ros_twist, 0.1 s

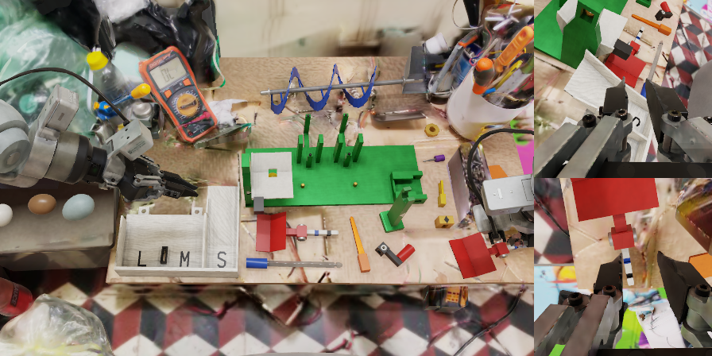R 374 -368 73, 8 -19 -98, 100 6 7, 26. L 411 173 170, 3 -78 -63, -87 -33 36, 15. Camera 103 46 844, 44 1 -90, 1 -100 -1

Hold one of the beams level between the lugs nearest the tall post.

right_twist: {linear: {x: -0.009, y: -0.050, z: -0.005}, angular: {x: -0.09, y: 0.06, z: 0.08}}
right_gripper: {position: 0.027}
left_twist: {linear: {x: 0.000, y: 0.000, z: 0.000}, angular: {x: 0.00, y: 0.00, z: 0.00}}
left_gripper: {position: 0.016}
